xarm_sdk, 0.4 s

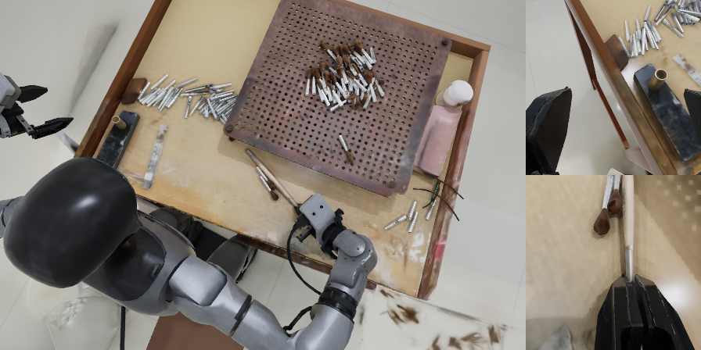R 211 -232 13, 27 71 -65, 93 -37 -2, 4. L 162 285 139, 77 -29 -57, -34 -94 1, 80. Camera 87 -193 749, 21 9 -97, 44 -90 1
right.set_servo_cartesian([211.4, -232.0, 12.9, -178.3, -49.5, 67.1])
right.set_gripper_position(39)
left.set_servo_cartesian([161.6, 285.0, 138.8, 178.8, -55.1, -19.0])
left.set_gripper_position(850)

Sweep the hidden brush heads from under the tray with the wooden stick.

right.set_servo_cartesian([211.5, -231.8, 12.7, -178.6, -49.3, 67.4])
right.set_gripper_position(0)
left.set_servo_cartesian([161.6, 285.1, 139.0, 178.8, -55.1, -19.0])
